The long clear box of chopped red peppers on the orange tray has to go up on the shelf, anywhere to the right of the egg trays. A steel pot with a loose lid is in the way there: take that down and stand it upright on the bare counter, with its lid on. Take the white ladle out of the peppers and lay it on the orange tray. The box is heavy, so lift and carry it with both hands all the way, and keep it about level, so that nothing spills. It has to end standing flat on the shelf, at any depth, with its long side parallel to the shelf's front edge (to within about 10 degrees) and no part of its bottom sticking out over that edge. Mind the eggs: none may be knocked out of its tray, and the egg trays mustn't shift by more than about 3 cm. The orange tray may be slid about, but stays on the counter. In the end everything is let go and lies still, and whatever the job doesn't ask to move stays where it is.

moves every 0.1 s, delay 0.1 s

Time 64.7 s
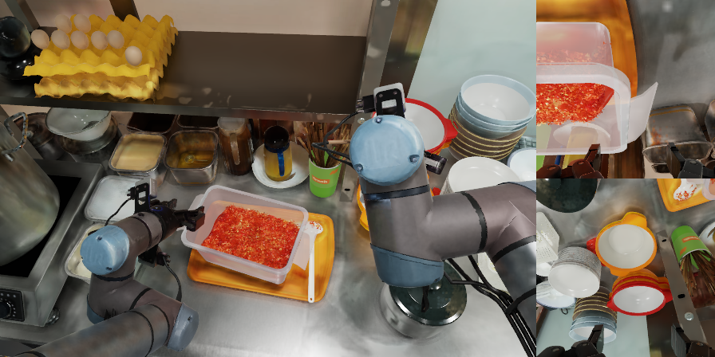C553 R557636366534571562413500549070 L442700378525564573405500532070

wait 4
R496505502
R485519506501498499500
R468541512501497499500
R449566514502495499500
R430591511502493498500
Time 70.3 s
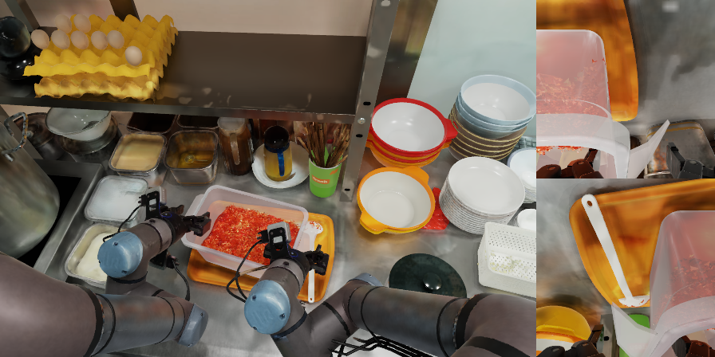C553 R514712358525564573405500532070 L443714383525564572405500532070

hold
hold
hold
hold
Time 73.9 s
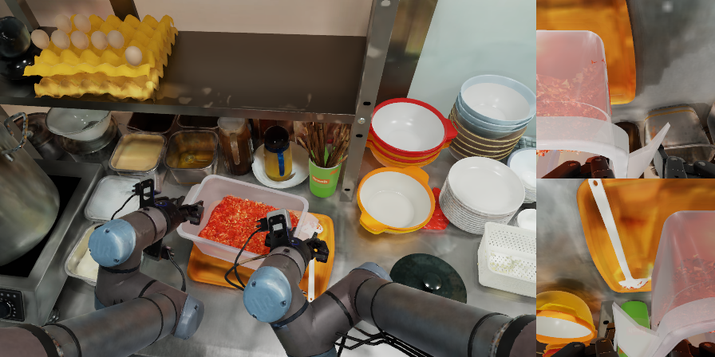C553 R514700359524565572405501531045 L443701383524565573405500531045

R498436531501492500490 L493439509500492500490
R498435533501491501490 L493437510500491500490
R498434535501491501490 L493437510500491500490
R498434535501491501490 L493436511500491500490
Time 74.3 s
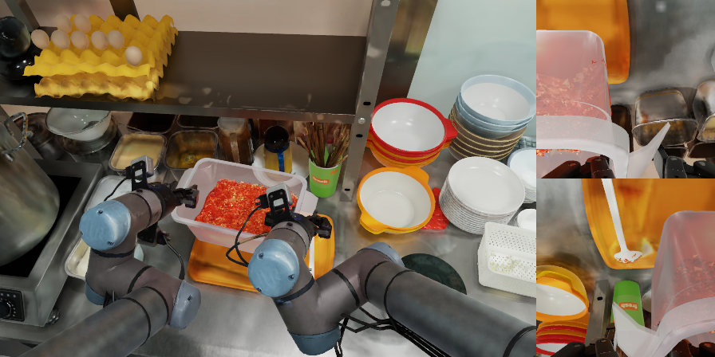C553 R514686366519565574403501525045 L441687386519565574403500525045

R498433535501491501490 L494436511501491500490
R497433534501491500490 L494436511501491500490
R497432533501492500490 L495435511501492500490
R497431531501493500490 L496434512500493500490
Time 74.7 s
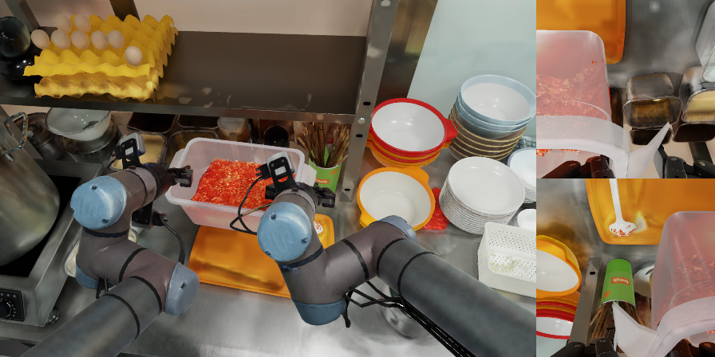C553 R513671374514565575402501517045 L440672388513565575402500518045

R498429528501495501490 L497433513500494499490
R498428525501496501490 L498432514500496499490
R498427522 L499431514
R498426519 L499430515
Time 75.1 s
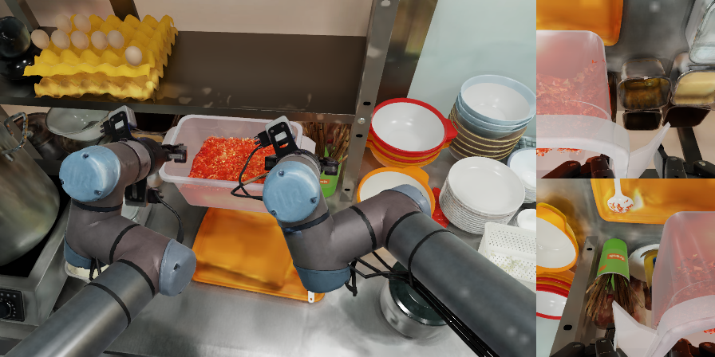C553 R513656381510565575401501513045 L439657391509565576401500513045

R498426518 L499430515
R499425516 L500430515
R499429515 L500433514
R499433514 L501438514
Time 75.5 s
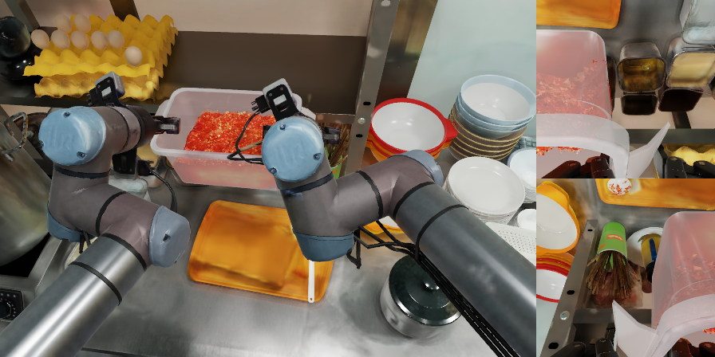C553 R513639386509565575401501512045 L438640395509565576401500511045

R499443512 L501448512
R499452510 L501457510
R499466507 L501470507
R499477505 L501481505
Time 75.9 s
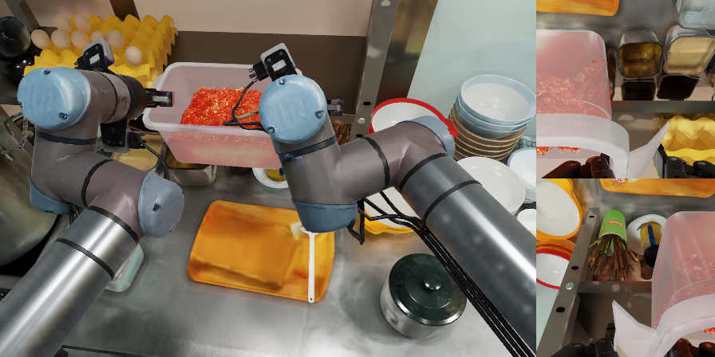C553 R513626388509565575401501511045 L438627398509564576401500511045

R499485503 L501490503
R500490502 L501495502
R500493501 L502498501
R500494501 L502499501
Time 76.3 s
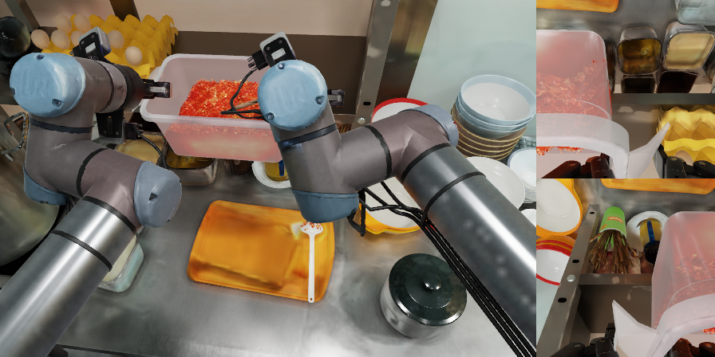C553 R512623389509565575401501511045 L438624399509564576401500511045

R500495501
R500495501
R500495507 L502500507
R501495513 L503500513
R501495518 L503500518
R501495518 L502500517
R501495520 L502500519
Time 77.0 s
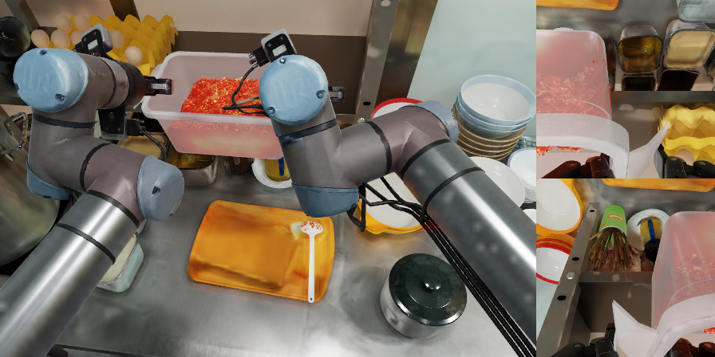C553 R513623392509565575401501512045 L438624401509565576401500512045

R501496521 L502500521
R501496523 L502500522
R501496524 L503500524
R501496525 L503500524
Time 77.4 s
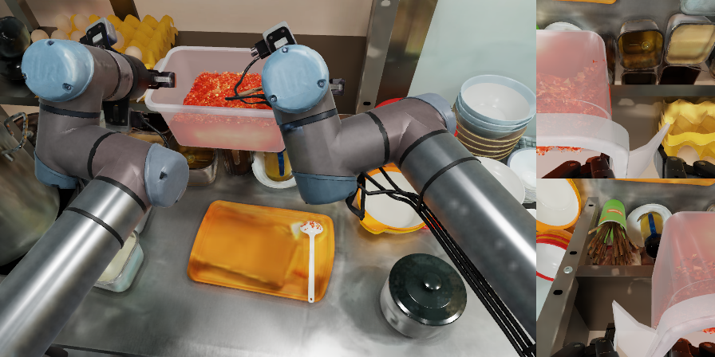C553 R513623396509565575401501512045 L439624406509565576401500512045

R501496525 L503500525
R501496525 L503500525
R501496523 L502500522
R501496523 L502500522
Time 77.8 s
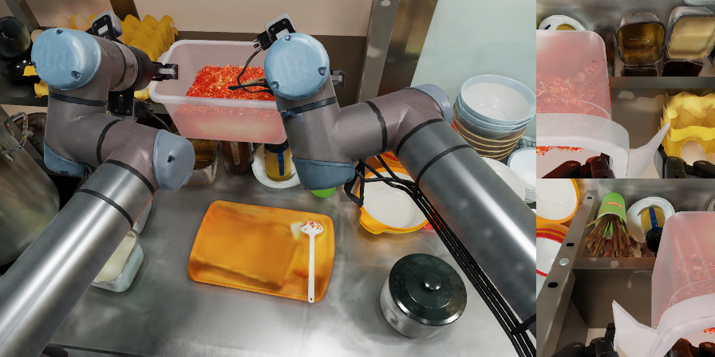C553 R514623402509565575401501512045 L440624412509565576401500512045

R501496523 L502500523
R501496524 L503500523
R501496525 L503500524
R501496525 L503500525
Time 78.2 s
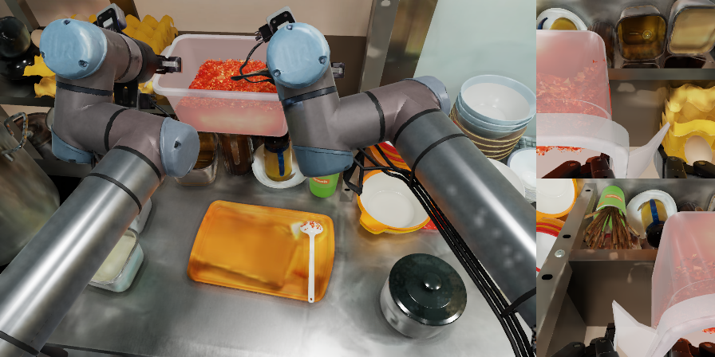C553 R515623408509565575401501512045 L440624417509565576401500512045

R501496525 L503500525
R501496525 L503500525
R501496523 L503500522
R501496523 L503500522
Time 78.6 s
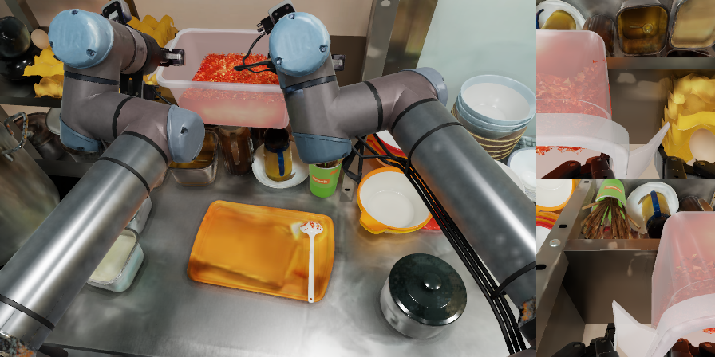C553 R515623413509565575401501512045 L441624423509565576401500512045

R501496523 L502500523
R501496524 L503500523
R501496524 L503500524
R501496525 L503501525
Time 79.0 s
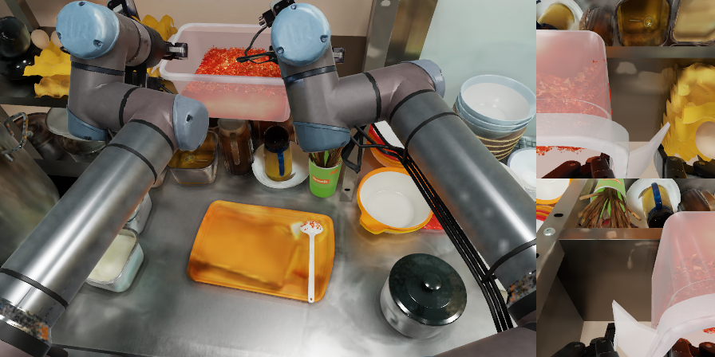C553 R516623419509565575401501512045 L441624428509565576401500511045

R501496525 L503501525
R501497525 L503501524
R501497522 L503501522
R501497521 L502501521
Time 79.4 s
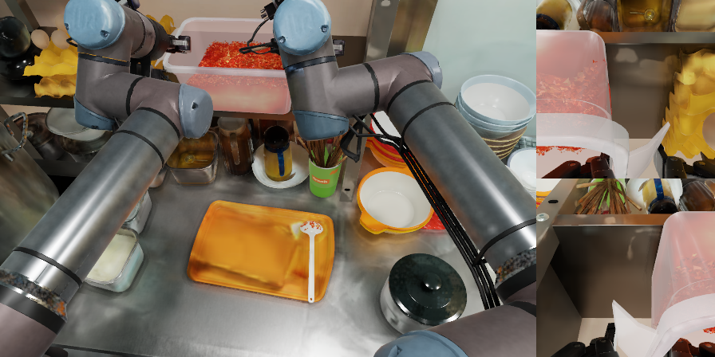C553 R516623425509565575401500512045 L442624434509565576401500511045

R501497519 L502501519
R501497518 L502501518
R500497516 L502501516
R500497515 L502501515
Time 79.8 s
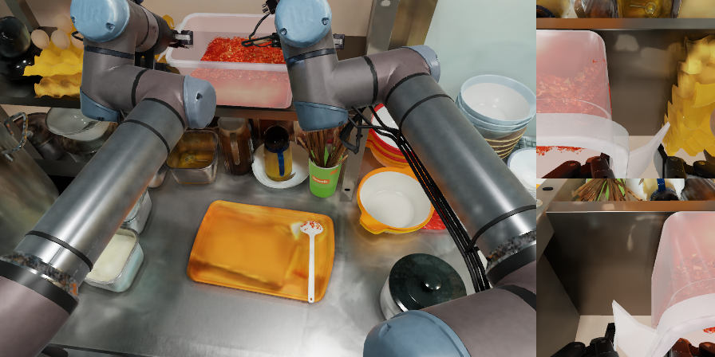C553 R517623429509565575401500512045 L443624439509564576401500512045

R500497514 L502501514
R500497513 L502501512
R500497511 L502501511
R500496510 L502501510
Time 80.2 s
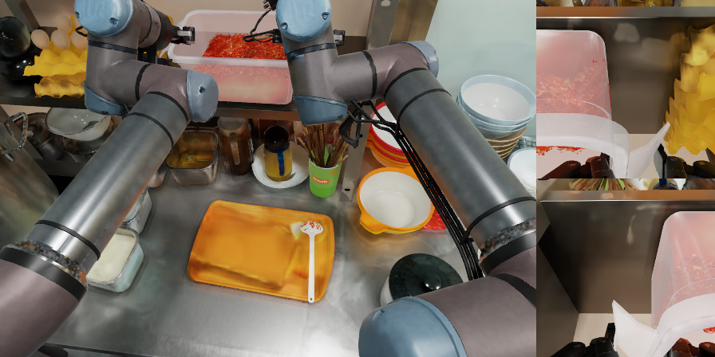C553 R517623433509565575401500512045 L443624443509564576401500511045

R500496509 L502501509
R500496508 L501500508
R500496507 L501501507
R499496507 L501501506
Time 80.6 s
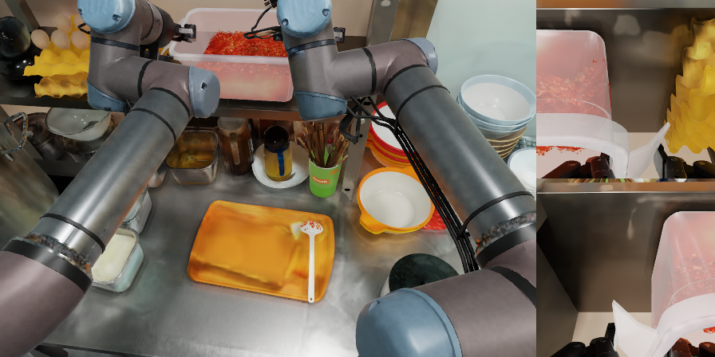C553 R518623435509565575401500512045 L443624445509564576401500512045

R499497506 L501501506
R499497506 L501501505
R500497505 L501501505
R500496505 L501500505
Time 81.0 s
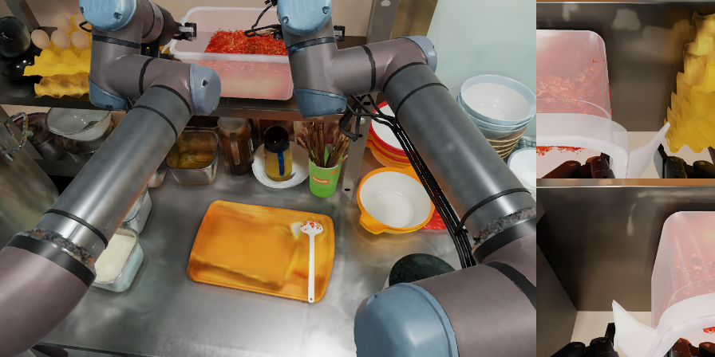C553 R518623437509565575401500512045 L443624446509564576401500511045

R500496504 L501500504
R500496504 L501500504
R500496504 L501500504
R500497504 L501501504
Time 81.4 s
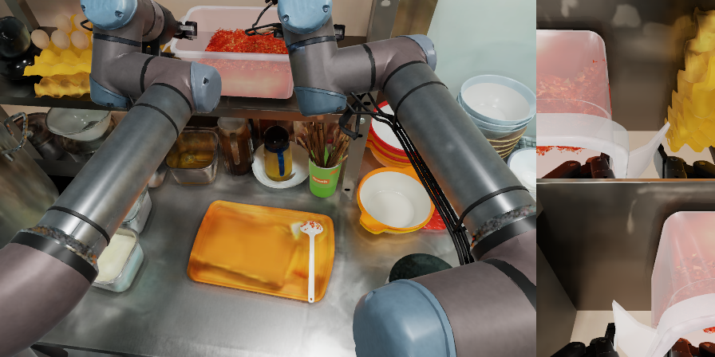C553 R518623438509565575401500512045 L443624447509564576401500512045

R500497505 L501501504
R499497505 L501501504
R499496505 L501500504
R499496504 L501500504
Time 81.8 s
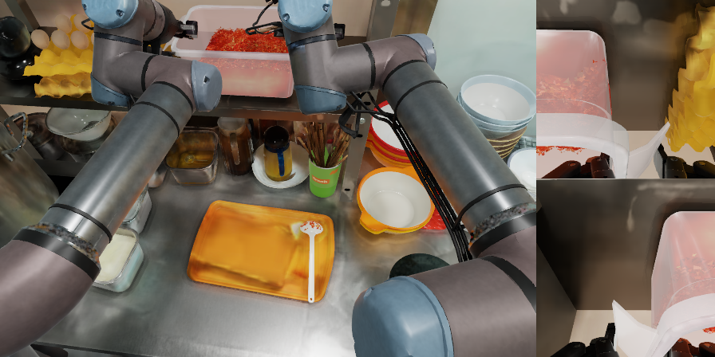C553 R518623439509565575401500512045 L443625448509564576401500511045

R500496503 L501500503
R500496502 L501500502
R500496501
R499496500
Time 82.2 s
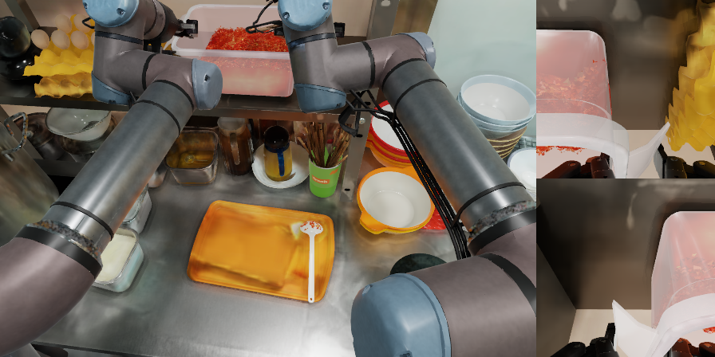C553 R518623439509565575401500512045 L444624449509564576401500512045

R499496500
R499497500
R499497500
R499497500
R499498500 L501502500
L501503500
R499499500 L501504500
L501503500
R499500500 L501504500
R499500500 L501504500
L501504500
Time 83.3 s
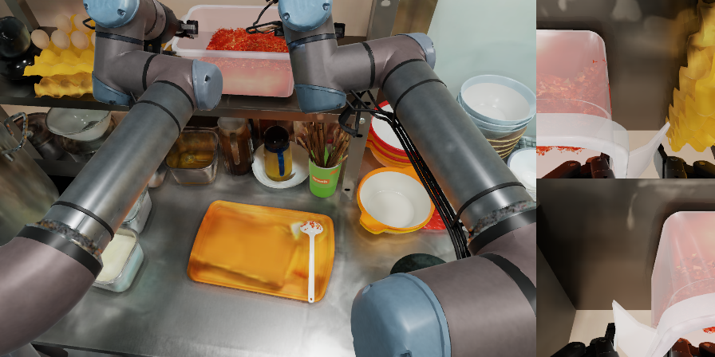C553 R518624439509565575401500512045 L444625449509564576401500512045

R499500500 L501504500
L501504500
R499500500 L501504500
L501504500
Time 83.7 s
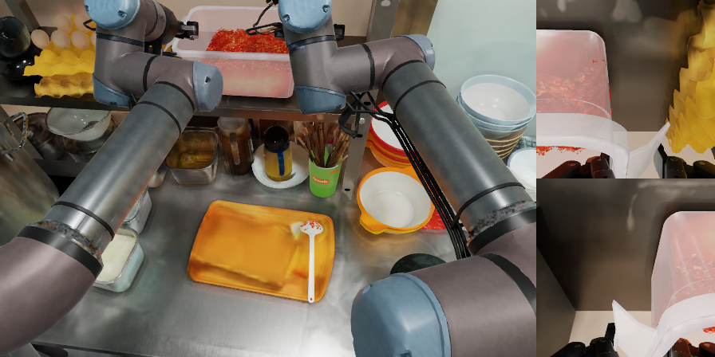C553 R518624439509565575401500512045 L444626449509564576401500512045

R499500500 L501504500
L501504500
R499500500 L501504500
L501504500
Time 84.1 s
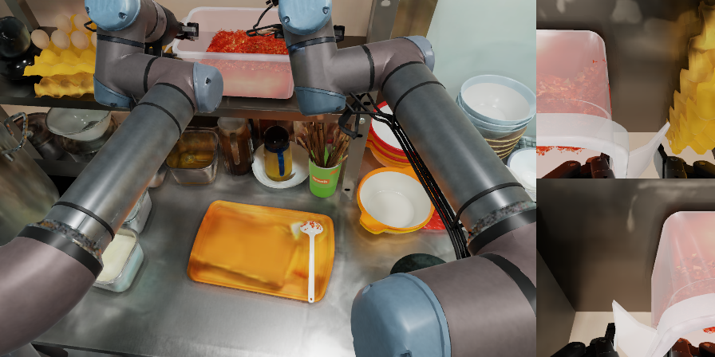C553 R518625439509565575401500512045 L444626449509564576401500512045

R499500500 L501504499
R499501500 L501505499
R499502499 L501505499
R499502499 L501505499
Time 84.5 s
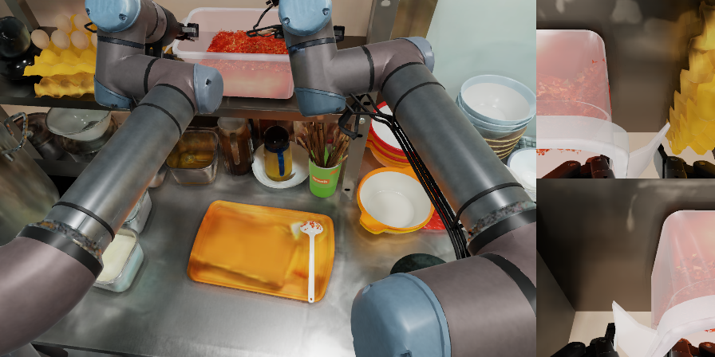C553 R518625440509565576401500512045 L444627449509564576401500512045

R500500500 L500500500
hold
hold
hold
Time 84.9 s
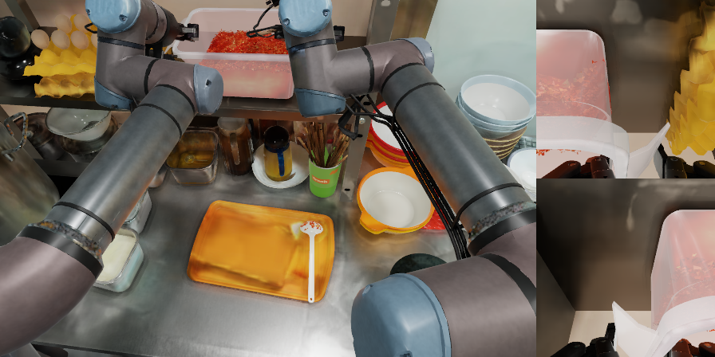C553 R518625440509564576401500512044 L444627449509564576401500512045

hold
hold
hold
hold
R500500500500500500526 L500500500501500500525
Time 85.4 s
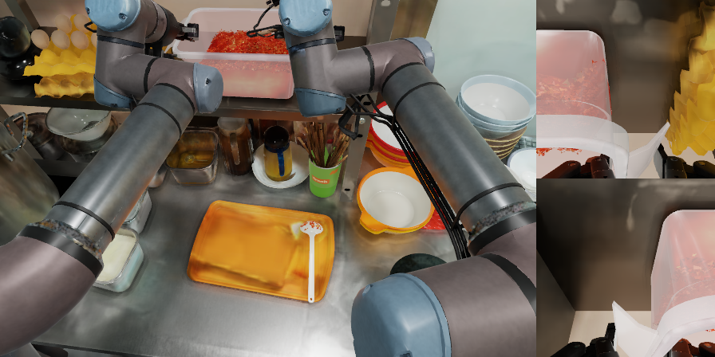C553 R518625440509565576401500512044 L444627449509565576401500512045

R500500500500500500526 L500500500501500500525
R500500500500500500526 L500500500501500500525
R500499500500500500526 L500500500501500500525
R500494497506500499525 L499497497505500500520
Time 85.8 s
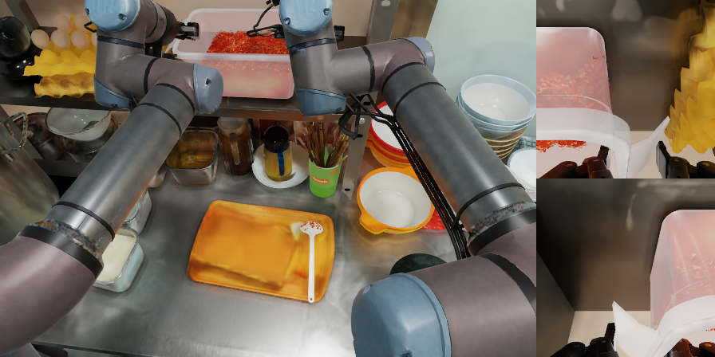C553 R518625440509565576401500511059 L444626449509563577401500512065

R500489495511500499511 L499493494510500499500
R500482491519500498500 L499486490517500499500
R499477487524500498500 L499480487523500498500
R499478484521500498500 L498481484521499499500
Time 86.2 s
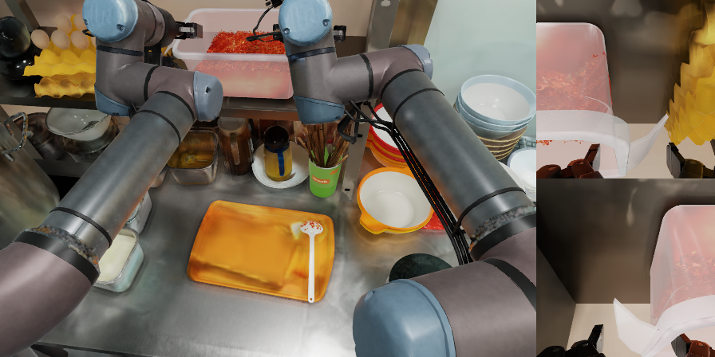C553 R518622439509558581401500511070 L444624448510557581401500512070

R498481481517501498500 L498483481516499499500
R498484478512501499500 L498486479511499499500
R498486477509501499500 L498489478508500499500
R498487477507500499500 L498490478506500500500
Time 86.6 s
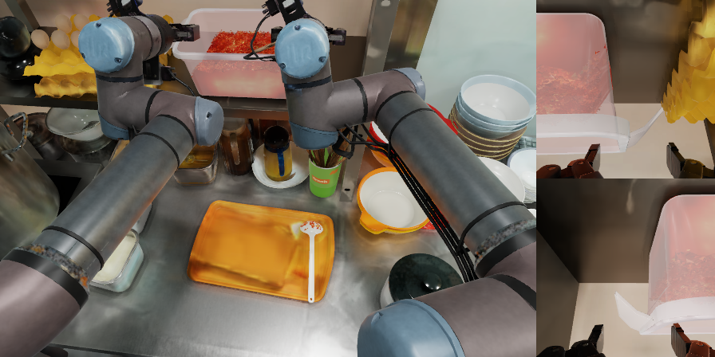C553 R517617434510544589401500512070 L443618443511543590401500512070

R498488477506500499500 L497491478505500500500
R498487477505500499500 L497491478505500500500
R499492483504500500500 L498494483503500500500
R497483468502500500500 L497485469
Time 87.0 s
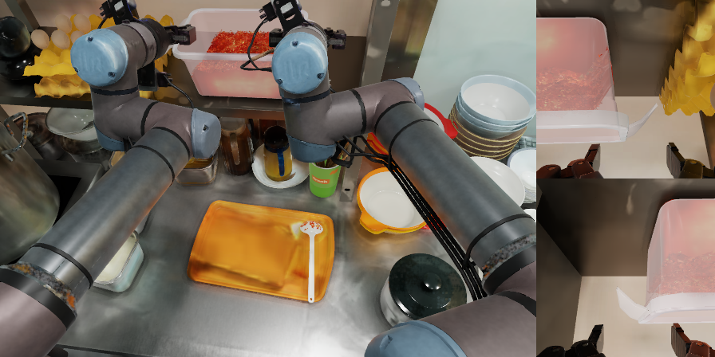C553 R517614430511540591401500512070 L443615439511539591401500512070

R496474454500500500500 L496476454499500500500
R495461441496500500500 L495464442496500501500
R495451434494500500500 L494454434493500501500
R495445431492500501500 L493448431491499501500
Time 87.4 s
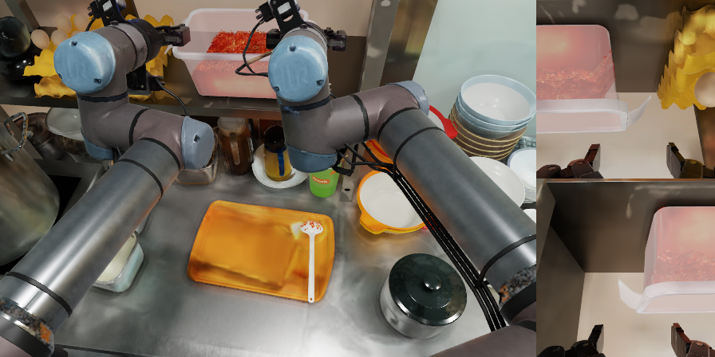C553 R516608420511540591401500512070 L442609429511538592401500512070

R496455446493500501500 L494460447492499501500
R496453446493500501500 L494456446492499501500
R496456450493500501500 L495459451492500501500
R496456451493500500500 L495459451492500501500
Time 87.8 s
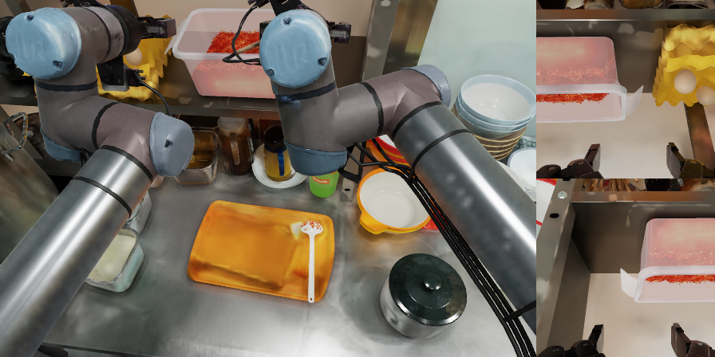C553 R514597406510545589401500511070 L440598415511544589401500512070

R497466462495500500500 L496469463494500501500
R498477474496500500500 L497480475496500500500
R499487485 L498490486
R500494492 L499497493
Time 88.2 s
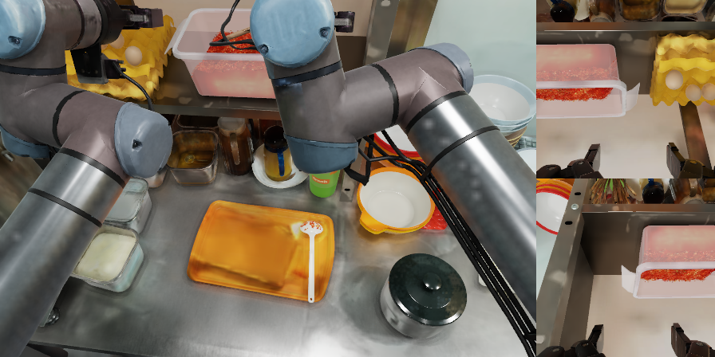C553 R513588397510550586401500511070 L439589406511548587401500512070

R500497496 L499500497
R500499498 L500502498
L500502499
L500502499
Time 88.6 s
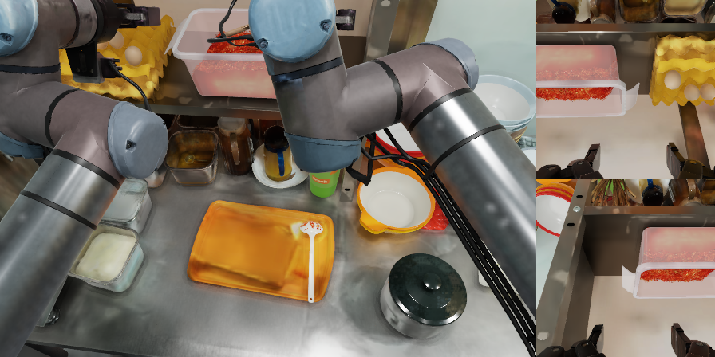C553 R513587395510550586401500511070 L438588405511549587401500512070

L500503500
L500503500
L500503500
L500503500
L500503500
L500503500
L500503500
L500502500
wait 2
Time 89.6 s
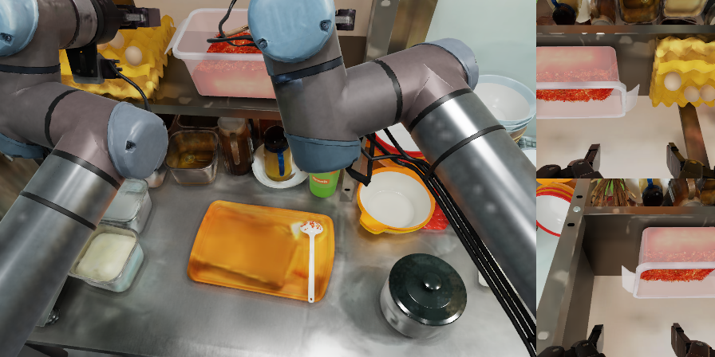C553 R513587395510550586401500511070 L438589404511549586401500512070

hold
hold
hold
hold
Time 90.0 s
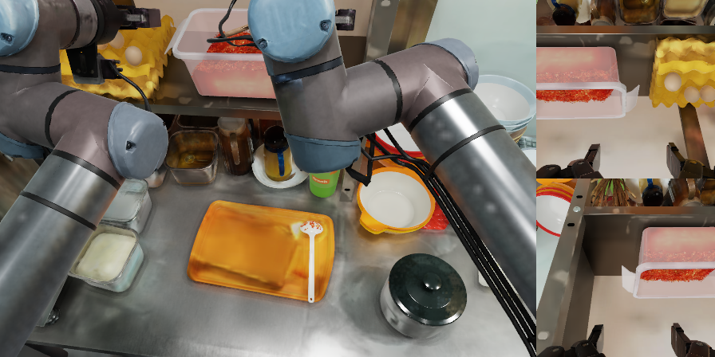C553 R513587395510550586401500511070 L438589404511549586401500512070

hold
hold
hold
hold
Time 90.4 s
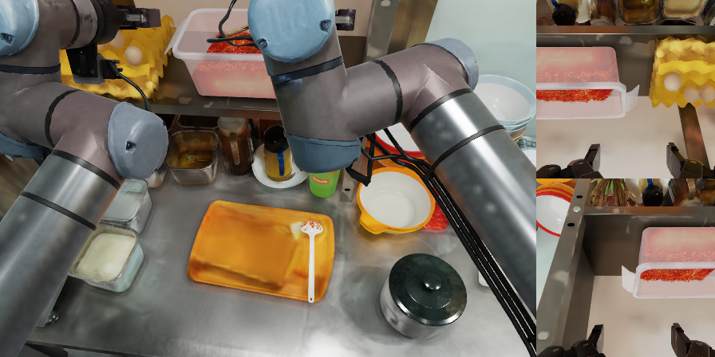C553 R513587395510550586401500511070 L438589404511549586401500512070

hold
hold
hold
hold
